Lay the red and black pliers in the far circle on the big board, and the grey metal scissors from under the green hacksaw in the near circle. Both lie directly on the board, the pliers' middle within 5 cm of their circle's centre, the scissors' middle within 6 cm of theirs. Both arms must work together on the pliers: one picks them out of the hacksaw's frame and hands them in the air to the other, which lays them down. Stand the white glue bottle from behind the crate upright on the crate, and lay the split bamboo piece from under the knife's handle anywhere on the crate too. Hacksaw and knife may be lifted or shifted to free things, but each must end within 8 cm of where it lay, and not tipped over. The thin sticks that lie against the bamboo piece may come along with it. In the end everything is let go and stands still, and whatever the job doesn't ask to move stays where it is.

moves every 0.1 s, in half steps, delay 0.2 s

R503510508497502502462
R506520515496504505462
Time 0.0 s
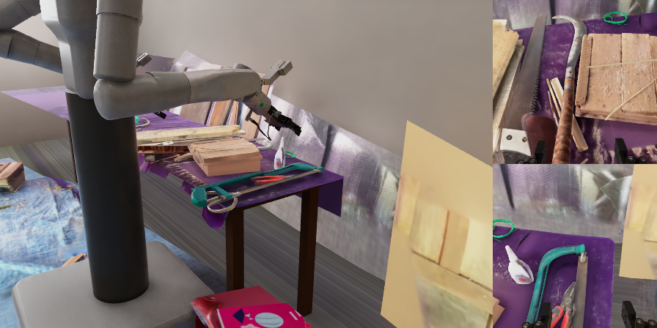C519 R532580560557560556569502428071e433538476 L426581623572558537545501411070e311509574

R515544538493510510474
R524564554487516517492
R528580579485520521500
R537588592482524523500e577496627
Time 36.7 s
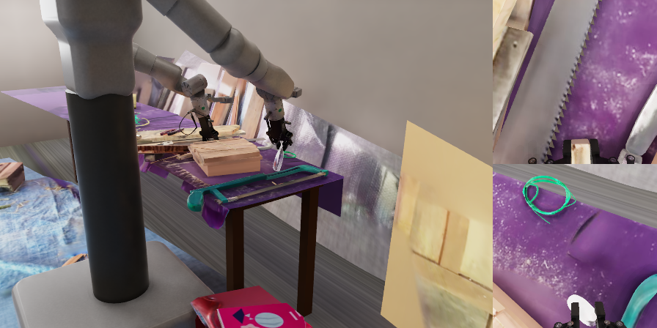C519 R531606601519588544583509445015e490516505 L468624663523596517572495431018e385523636

hold
hold
hold
hold
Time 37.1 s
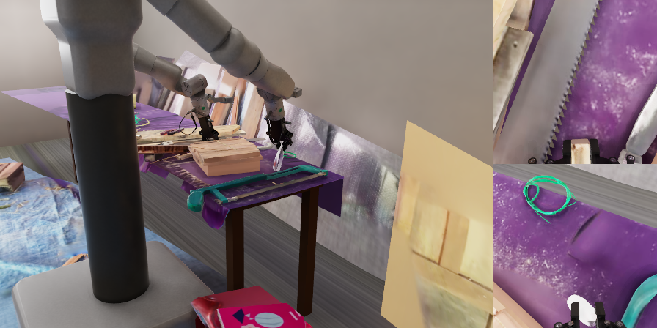C519 R531606601519588544583510445015e490516505 L468624663523596517572495431018e385523636

R500486500 L510498503503502500490
R500474500 L517498507506506501490
R503448500 L526498506507508503490
R504430499 L526498506507508503490
R507420503 L532498506506508498490
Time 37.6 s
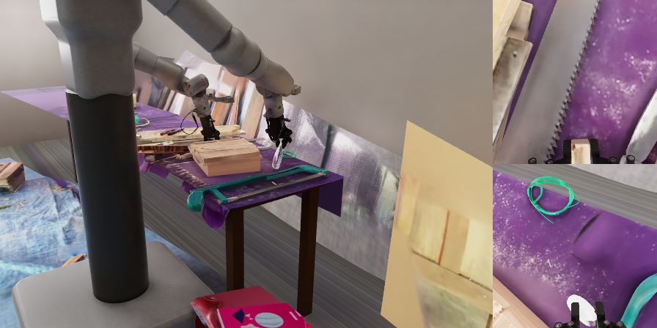C519 R530602601519588543583509446015e491516504 L470623664523596519570497429018e387523636

R507420503 L530498508503510498490
R500422503 L529498509503510498490
R493424500 L530498510505508496490
R464444499502502499490 L530498510504508495490
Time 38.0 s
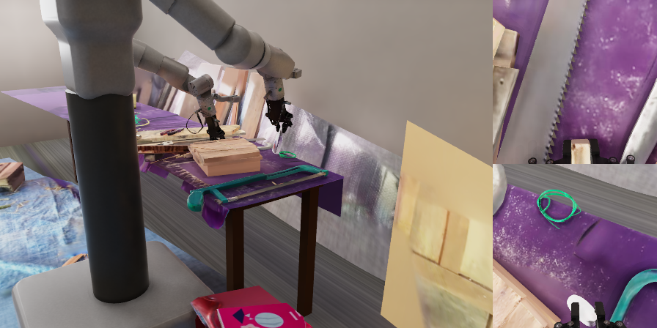C519 R530588601519588543583509445015e493514499 L475623666525595521566500425018e393521635

R440466496 L530498510502508496490
R418492496500500500490 L531496512503508498490
R415502495 L533494511505508496490
R409506497498500501490e478522486 L534492513504510495490
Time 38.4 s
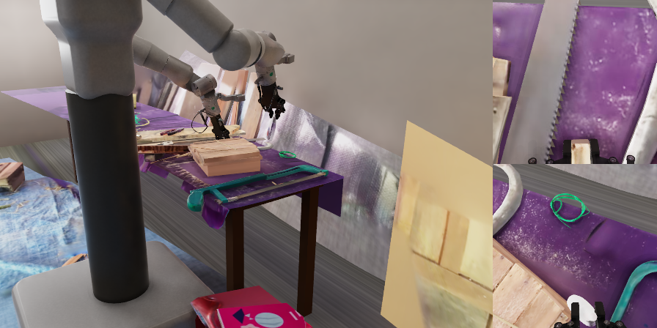C519 R523578600521588543583507444015e491516496 L481623669529593521561499421018e398520634

R409506497e480520490 L533494511504510495490
R412506497499500498490 L532492514504510495490
R409508497 L534492510504512495490
R404508498 L524476512503508498490
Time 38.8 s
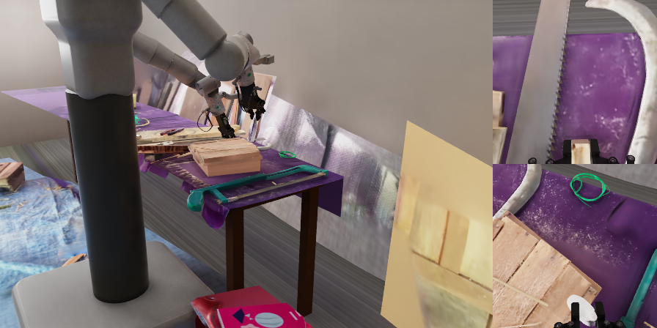C519 R507579599523588541582506443015e486521493 L487622671533592522555499417018e403518633

R408506495500500500490 L516462508502504499490
R409506497 L509446506
R407506498498500501490 L505436504
R432504498 L504418499
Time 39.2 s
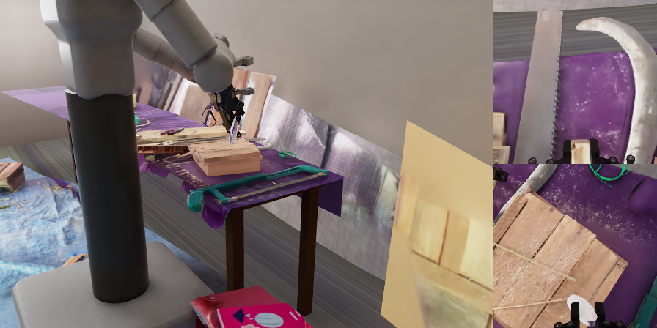C519 R490580598524588540581504442015e480527493 L491616674535591522552500414018e405515634

R450502502 L506406498e454494528
R478500501 L508426497e467498516
R490500500 L508454494
L501482494
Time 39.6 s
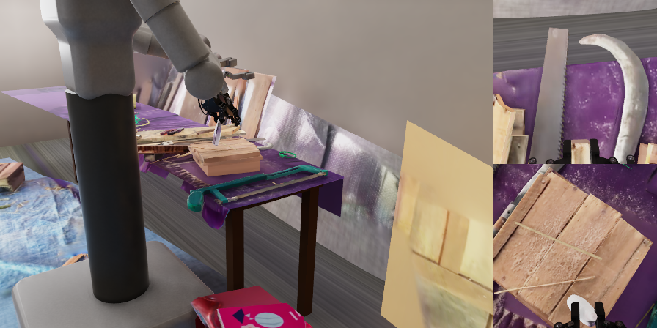C519 R478581597524589539581504442015e474530494 L491600675535591522551501414018e397513640

L502494496
hold
hold
hold
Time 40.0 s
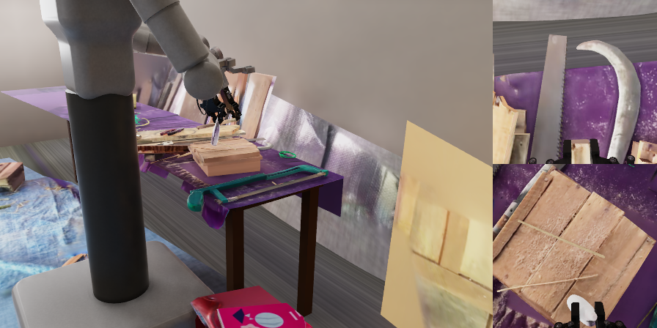C519 R478581597524589539581504442015e474530494 L491597674536591522551500414018e395513641

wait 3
R500510500500500497490 L501500492500506500490
R500520500 L503500483500512500490
R496532498498500497490 L506500464503526500490
R498536497496500495490 L510498449503538500490
R493528500 L511498430501550502490
R494520502 L512498425503556500490
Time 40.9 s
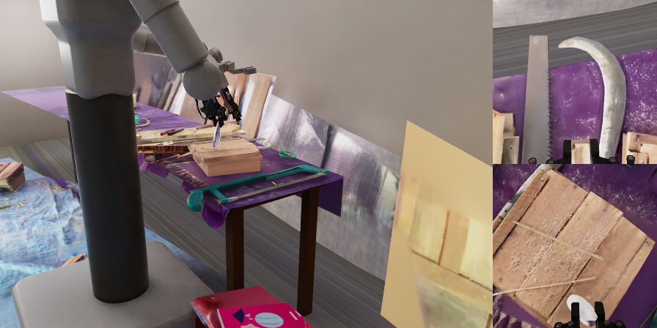C519 R478585597527588539581501442015e474530493 L493597668539591516539500408018e394512642

R497510502 L513498419503558500490
R496504501e488506501 L513498419503558500490
R497500502500500500530e486508501 L514498421503560500490
R494500502500500503530 L516498417503560500490
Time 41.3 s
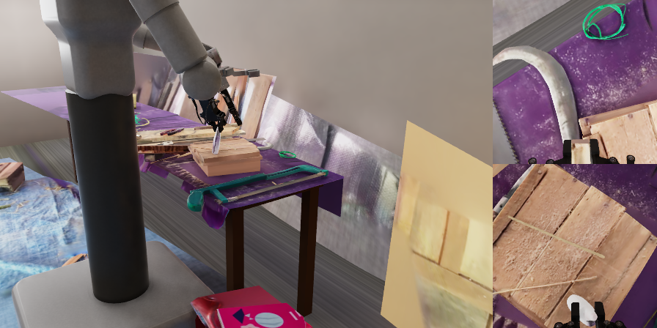C519 R478589597527588539581500442015e473531494 L495597651542591500500500400018e395507645

R497500502500500503525 L516498417503558500490
R498500501500500500507 L514498418503558500490
R495488496 L516498419504558502490
R489476491 L516498419504558502490
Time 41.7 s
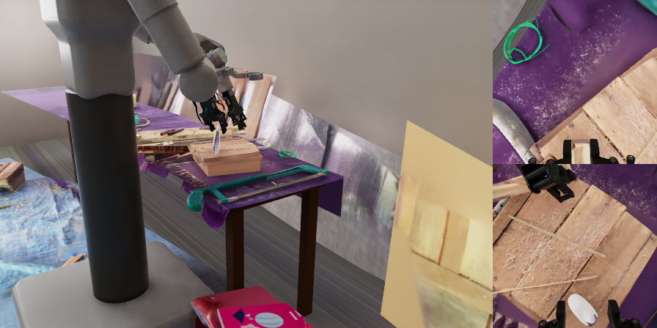C519 R478589597527588539581501442043e471532493 L498597633539591483458501409018e402502645

R486454481 L517498418503560500490e553496467
R486440471 L517500421503560500490e555500460
R492434459e485506462 L516502427500552500490
R500438446506498501500e567456449 L513504439503546500490
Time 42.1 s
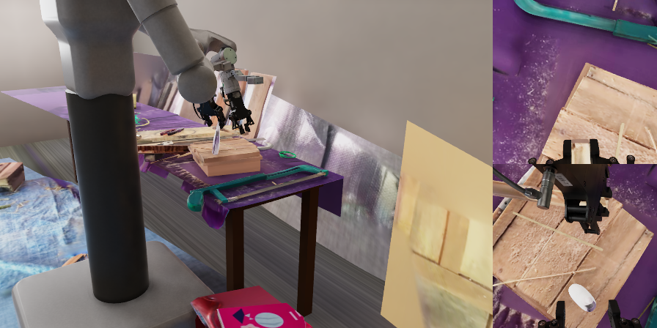C519 R475582594527588538581500442044e473531491 L500596616527591469423502436018e412500639

R499466461498502501500 L507502473503524500490
R523474474494500492500 L507508483502512499490
R540464483498498487500 L505516486502512499490
R526474491501498492500 L501534484501510502490
